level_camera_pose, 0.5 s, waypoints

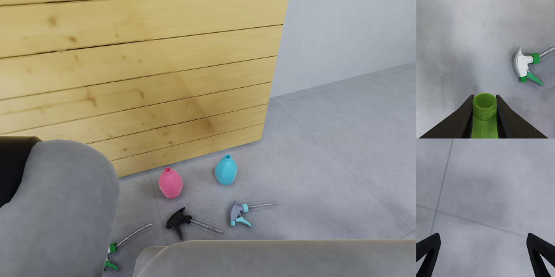R 743 663 200, 22 96 18, 63 0 -78, 89. L -411 564 90, -7 79 60, 98 -7 20, 22. Base. Camera 732, 0 71 70, 100 0 0
R686666300522596518563500422089 L397641273493579560598493520022 B500500500

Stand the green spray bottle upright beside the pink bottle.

L401639288495565576599495511015 B500500499
